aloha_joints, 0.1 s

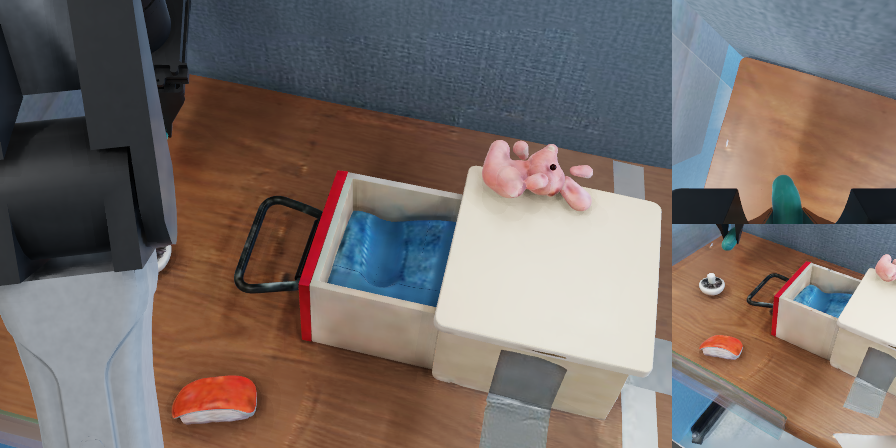R joints 22 135 119 -58 1 7, 449 182 62, 27 9 -96, 25 -97 -2, 22. Camera -11 -97 610, 58 14 -81, 23 -97 0
[0.378, 2.352, 2.082, -1.017, 0.014, 0.128, 0.30]

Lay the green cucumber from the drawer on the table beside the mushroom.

[0.379, 2.419, 2.043, -0.987, 0.033, 0.140, 0.17]
